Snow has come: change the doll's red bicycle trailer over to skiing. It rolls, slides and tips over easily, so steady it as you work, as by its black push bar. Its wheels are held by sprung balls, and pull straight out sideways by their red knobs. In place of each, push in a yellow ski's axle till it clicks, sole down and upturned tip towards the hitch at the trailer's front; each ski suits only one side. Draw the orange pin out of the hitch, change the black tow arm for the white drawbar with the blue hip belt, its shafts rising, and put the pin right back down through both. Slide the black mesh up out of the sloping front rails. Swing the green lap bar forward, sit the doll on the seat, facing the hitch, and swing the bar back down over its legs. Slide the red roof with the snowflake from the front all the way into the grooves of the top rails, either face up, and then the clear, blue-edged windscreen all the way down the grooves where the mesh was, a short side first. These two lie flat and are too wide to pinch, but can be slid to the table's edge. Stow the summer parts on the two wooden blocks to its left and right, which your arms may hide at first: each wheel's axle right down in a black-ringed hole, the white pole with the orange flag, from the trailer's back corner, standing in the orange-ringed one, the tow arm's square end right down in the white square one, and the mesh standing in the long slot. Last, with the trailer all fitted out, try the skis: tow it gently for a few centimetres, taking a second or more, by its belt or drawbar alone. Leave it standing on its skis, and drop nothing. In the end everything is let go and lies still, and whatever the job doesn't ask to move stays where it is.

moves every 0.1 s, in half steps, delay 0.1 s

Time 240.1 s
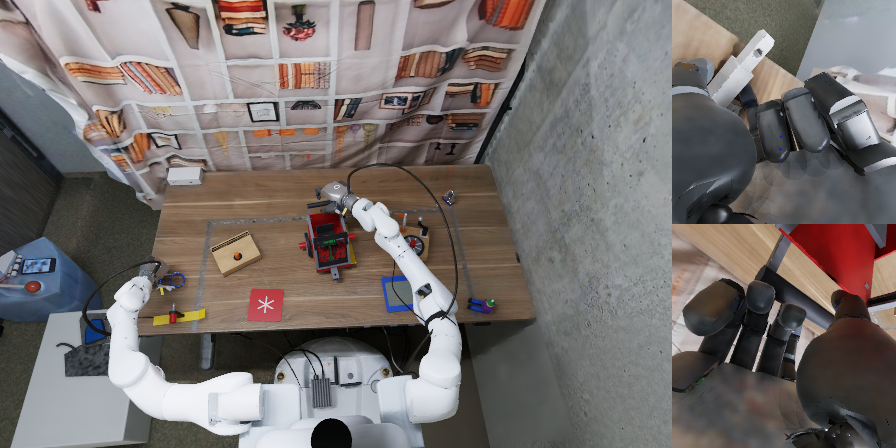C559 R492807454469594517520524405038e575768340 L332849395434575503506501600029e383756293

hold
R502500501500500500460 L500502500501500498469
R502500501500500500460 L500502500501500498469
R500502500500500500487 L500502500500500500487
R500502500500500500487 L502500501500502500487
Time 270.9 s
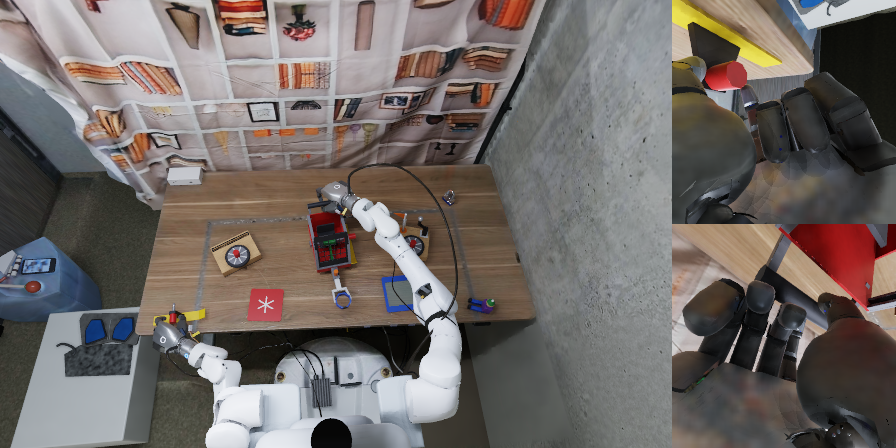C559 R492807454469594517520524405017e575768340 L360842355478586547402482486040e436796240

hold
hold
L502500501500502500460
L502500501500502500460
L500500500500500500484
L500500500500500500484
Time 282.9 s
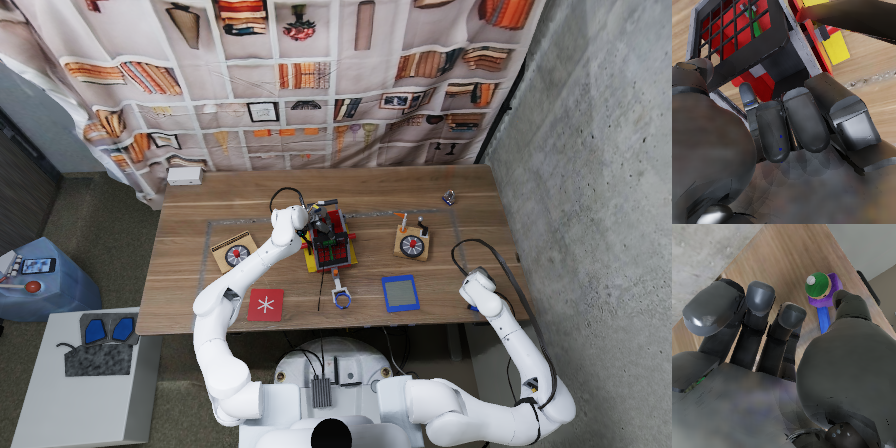C559 R636830370569568474491472404040e628753274 L500808420526589461481544588030e422761337

hold
hold
hold
L502500501501502498470
L503500499501502498470
L500500500500500500494
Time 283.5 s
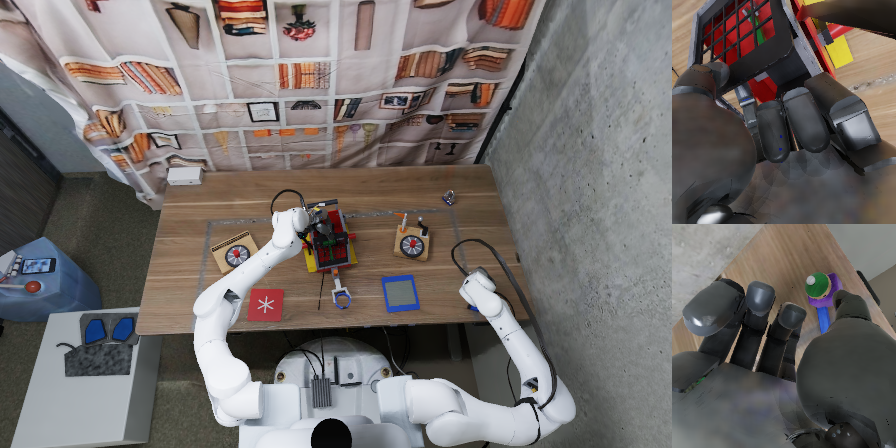C559 R636830370569567474491472404040e628753274 L501809419526588461482544588004e422762337

hold
hold
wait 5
L498490504
L498478510
L497470516
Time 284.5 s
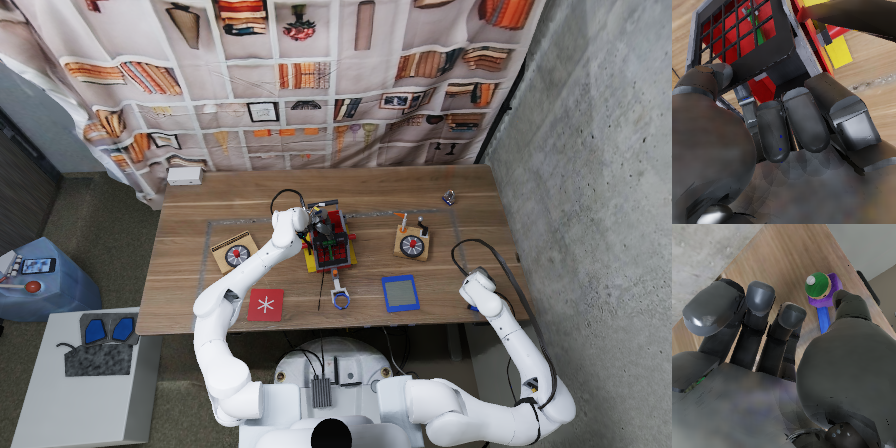C559 R636830370569567474491472404040e628753274 L500808420526588461481544588001e422761337

L498466519
L497446527
L495428537
L493416545
L491416544e509430530
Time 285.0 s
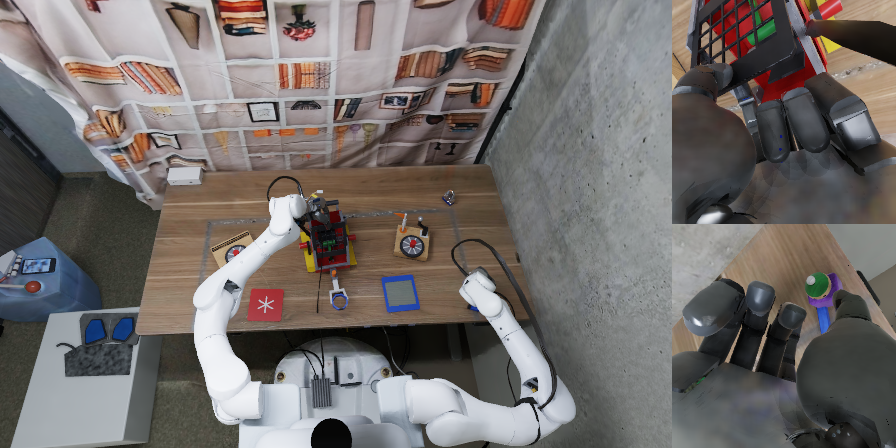C559 R636830370569567474491472404040e628753274 L499797425525588460481545587001e423754342

L492418542e508426527
L487418545
L439430530508494506500
L394440512515488506500
L364450506516486507500
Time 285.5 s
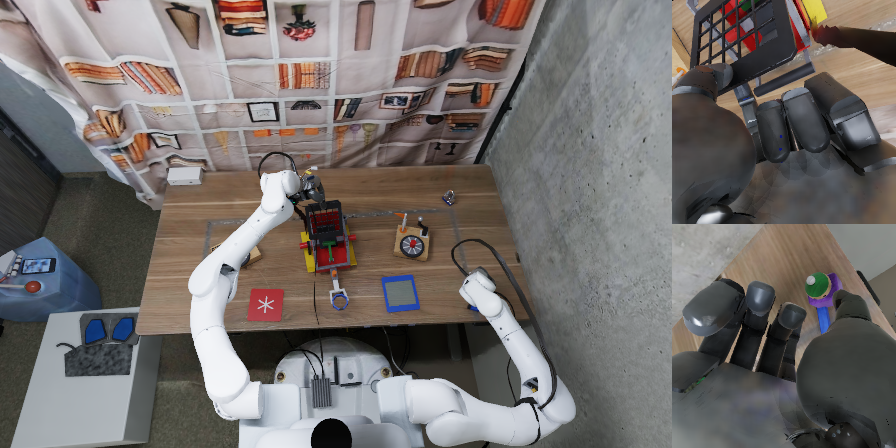C559 R636830370569567474491472404040e628753274 L491778433525590464479542588001e422740345

L367452500517488505500e404478451
L370464497519488506500e408482442
L361470502520486509500
L363484499518486508500
L363494499518486508500
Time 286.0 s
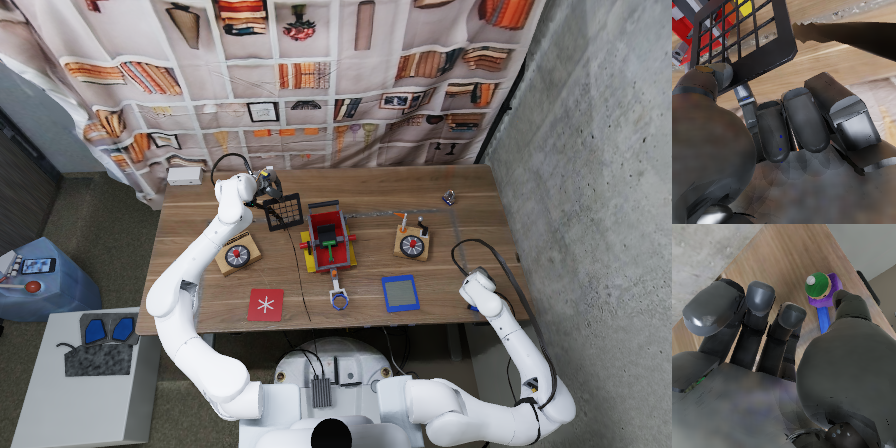C559 R636830370569567474491472404040e628753274 L457769434523595481466526590001e400737332

L363508499519488506500
L365520499519488506500
L374552497516488507500
L388578497515488506500
L408606495511490505500
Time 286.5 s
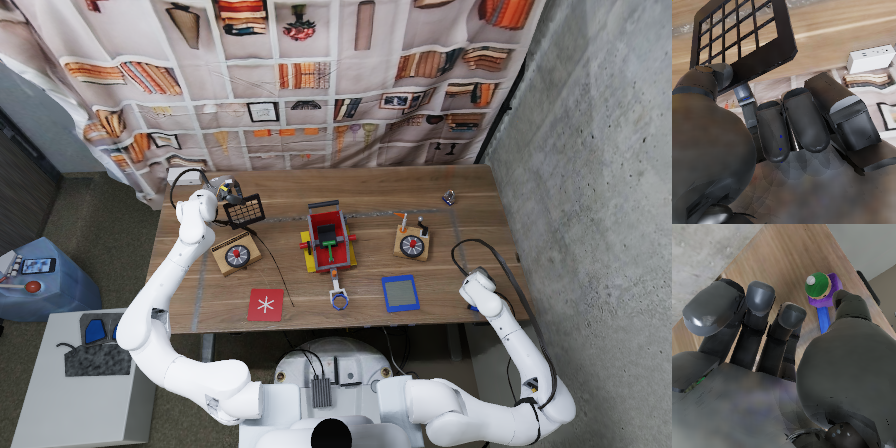C559 R636830370569567474491472404040e628753274 L424775435518598499455509589001e387741314

L418620497509492504500
L424626495507494503500
L419628495507492505500
L436596496505492504500
L457570494
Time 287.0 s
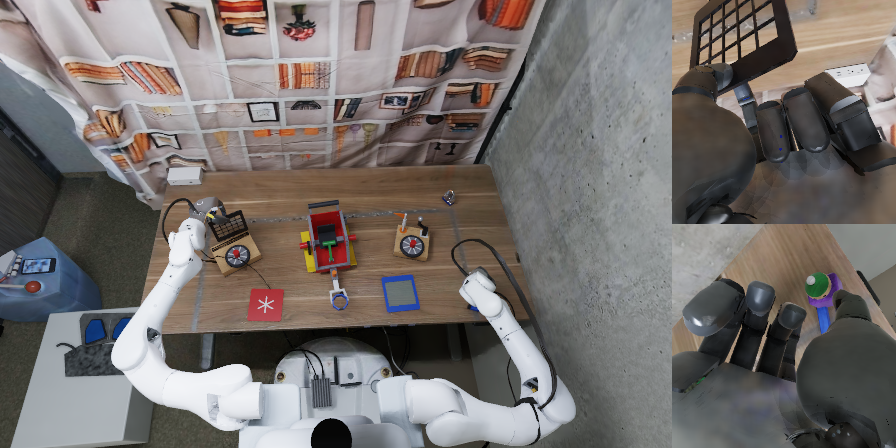C559 R636830370569567474491472404040e628753274 L405802435514599509449500586001e383748303

L481532498
L492510499
L502500501
L503498503e503510497
Le503510497
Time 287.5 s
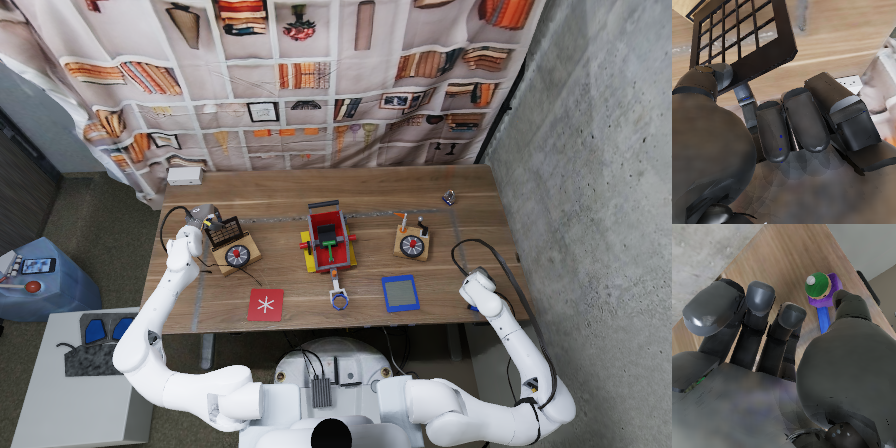C559 R636830370569567474491472404040e628753274 L401809434513599509448500585001e384750302

hold
hold
hold
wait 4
L500512500503496499500
L501522498503492497500
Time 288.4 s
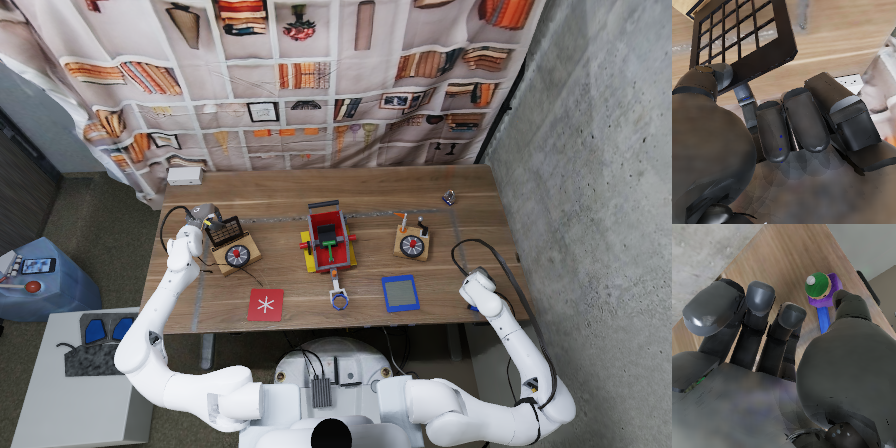C559 R636830370569567474491472404040e628753274 L401809434514599510447499585001e384752302

L504530495
L503530497
L500518500
L499510497
hold
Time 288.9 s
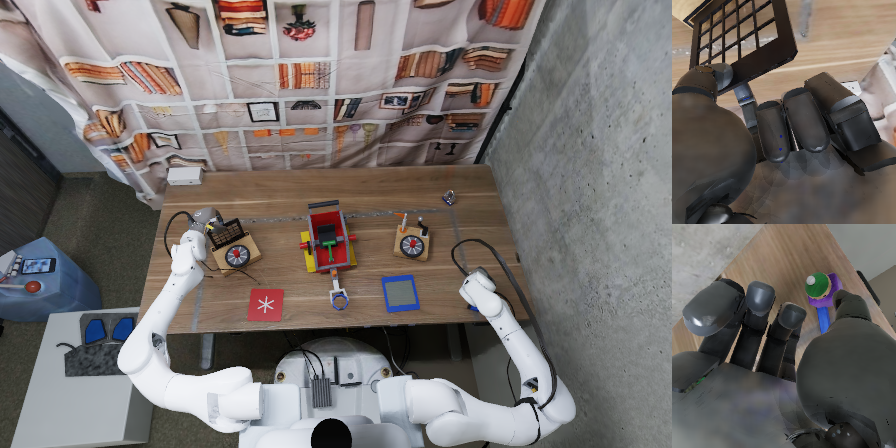C559 R636830370569567474491472404040e628753274 L401814434515598511445499583001e385754301

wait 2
L500516500
L500532500499498502500
L501528498
L501514498
hold
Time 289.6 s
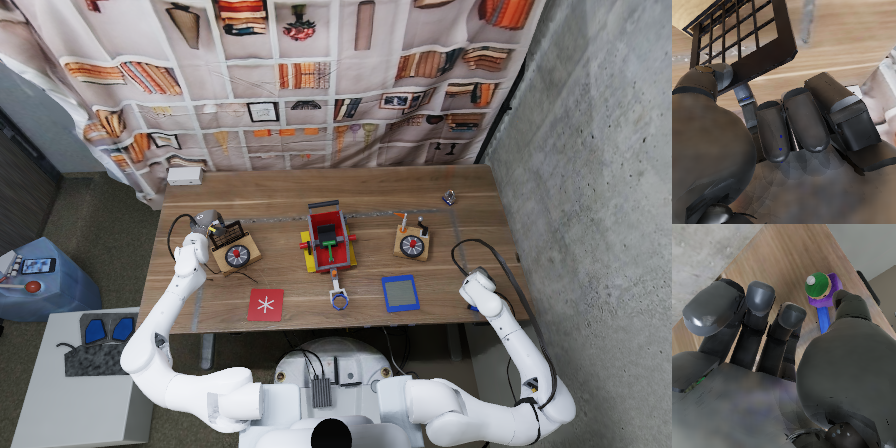C559 R636830370569567474491472404040e628753274 L402818434514598511444499583001e386756302

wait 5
L500500500500500500530
L500500500500500500530
L500500500500500500519
hold
hold
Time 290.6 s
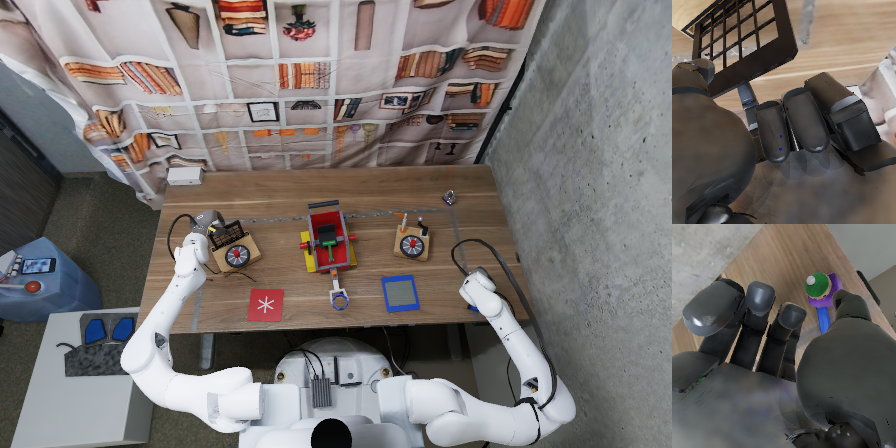C559 R636830370569567474491472404040e628753274 L401818434514598511444499583026e385755302

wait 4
L497468497
L495434491
L531418483494508515500
L573424478485516528500
L628448478483520528500
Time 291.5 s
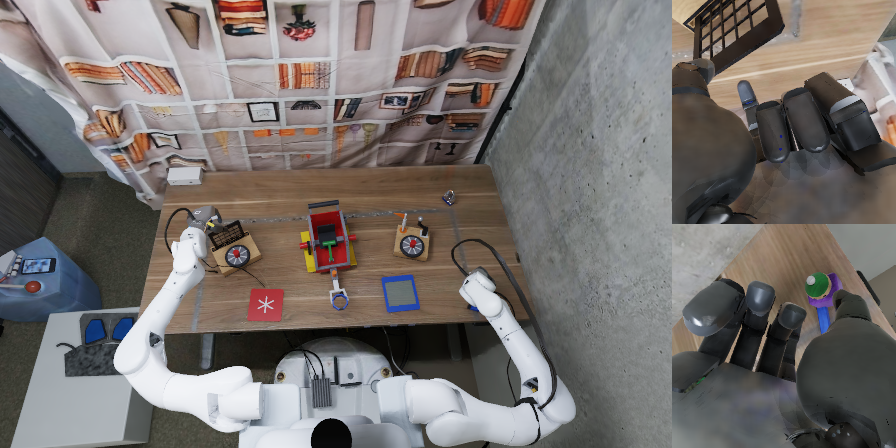C559 R636830370569567474491472404040e628753274 L403808431506600506446498584027e384751303

L643468482486518522500
L653488484486514516500
L648496487490512513500
L646504490492510509500
L642510490492508508500
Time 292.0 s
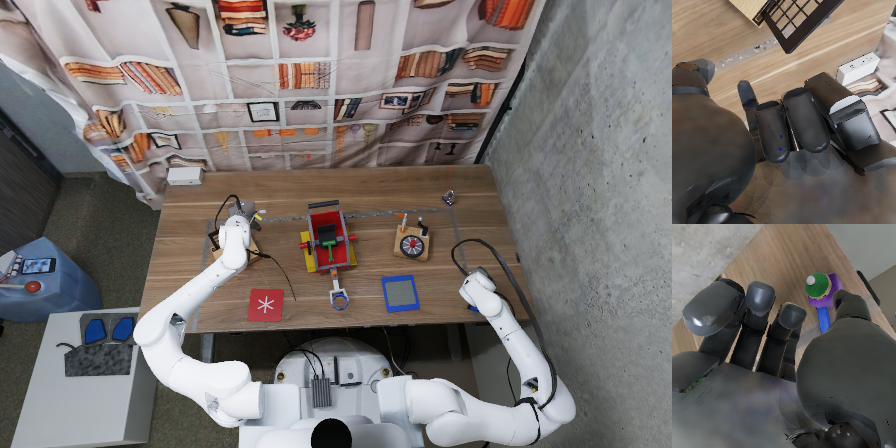C559 R636830370569567474491472404040e628753274 L436801428488599496456499590027e393752319

L642514490492508508500
L637514491492506508500
L635514492494506508500
L632514493493506510500
L628530493493506512500
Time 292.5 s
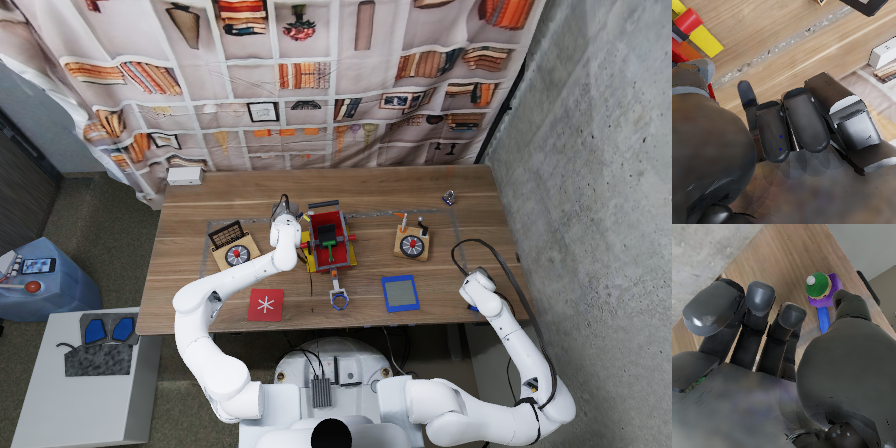C559 R636830370569567474491472404040e628753274 L470803426482598492461501592027e414752337

L623544498492508514500
L610568503490508517500
L598584506489510519500
L569570506491506516500e599504509
L542554503493504512500e571498503
